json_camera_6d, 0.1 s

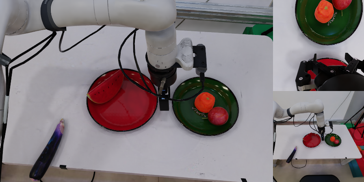R 94 18 829, 14 50 85, -7 86 -50, 88. Camera 801, 0 -50 -87
{"arm": {"position": [0.094, 0.018, 0.829], "rotation": [0.988, -0.012, -0.155, -0.067, 0.865, -0.497], "gripper": 0.088}}

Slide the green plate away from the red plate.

{"arm": {"position": [0.093, 0.022, 0.835], "rotation": [0.988, -0.026, -0.150, -0.053, 0.866, -0.497], "gripper": 0.089}}
